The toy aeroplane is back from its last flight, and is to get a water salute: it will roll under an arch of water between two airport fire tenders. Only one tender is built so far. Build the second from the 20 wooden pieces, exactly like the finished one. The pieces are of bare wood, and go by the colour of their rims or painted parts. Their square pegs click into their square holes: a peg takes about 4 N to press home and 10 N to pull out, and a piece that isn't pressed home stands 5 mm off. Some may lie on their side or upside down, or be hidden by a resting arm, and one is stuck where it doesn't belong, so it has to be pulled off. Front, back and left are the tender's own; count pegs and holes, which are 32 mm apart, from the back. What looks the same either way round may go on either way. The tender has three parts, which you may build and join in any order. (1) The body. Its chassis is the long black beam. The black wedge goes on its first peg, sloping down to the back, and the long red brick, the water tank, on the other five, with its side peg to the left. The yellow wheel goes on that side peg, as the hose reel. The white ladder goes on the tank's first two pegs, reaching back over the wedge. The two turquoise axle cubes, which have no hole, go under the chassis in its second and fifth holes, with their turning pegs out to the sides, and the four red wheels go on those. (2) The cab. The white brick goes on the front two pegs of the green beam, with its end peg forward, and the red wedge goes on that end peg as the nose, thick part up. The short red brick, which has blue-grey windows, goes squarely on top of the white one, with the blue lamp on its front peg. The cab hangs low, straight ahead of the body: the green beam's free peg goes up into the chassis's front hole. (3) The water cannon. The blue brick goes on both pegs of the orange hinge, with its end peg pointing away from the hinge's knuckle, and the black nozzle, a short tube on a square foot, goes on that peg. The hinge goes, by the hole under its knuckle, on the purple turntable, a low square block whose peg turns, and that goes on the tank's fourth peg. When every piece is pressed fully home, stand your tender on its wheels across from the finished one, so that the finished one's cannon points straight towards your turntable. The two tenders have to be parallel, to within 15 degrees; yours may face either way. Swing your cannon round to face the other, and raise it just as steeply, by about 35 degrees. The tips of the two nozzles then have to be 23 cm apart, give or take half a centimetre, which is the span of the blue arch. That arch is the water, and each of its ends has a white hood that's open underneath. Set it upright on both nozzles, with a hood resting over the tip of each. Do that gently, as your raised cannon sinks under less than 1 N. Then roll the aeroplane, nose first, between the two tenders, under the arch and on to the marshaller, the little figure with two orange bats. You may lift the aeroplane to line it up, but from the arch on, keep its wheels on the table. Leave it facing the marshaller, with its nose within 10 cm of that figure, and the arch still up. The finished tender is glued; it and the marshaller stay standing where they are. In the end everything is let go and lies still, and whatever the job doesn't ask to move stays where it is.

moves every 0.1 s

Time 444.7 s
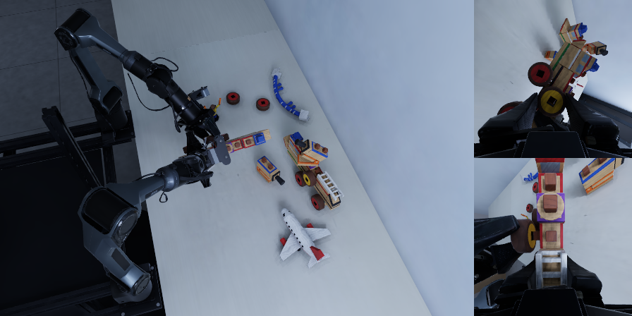C556 R477743419506573568531564429032 L486734432560573467565432467051

L502501498
L502501498
L502500498
L502500498
L502501499
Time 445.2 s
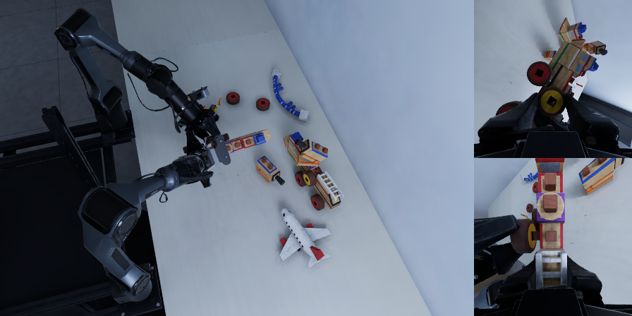C556 R477742419506573568531564429032 L486734431560573467565431467051

hold
hold
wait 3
L500500501
L501499502
L501501503
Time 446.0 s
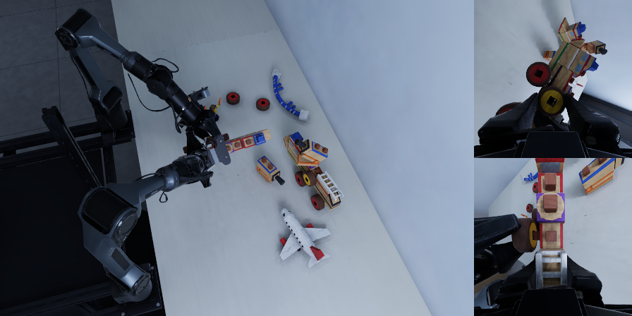C556 R477742419506573568531564429032 L486734431561573467564431466051

L500502504
L500502503
L500502503
L499503503
L499503503
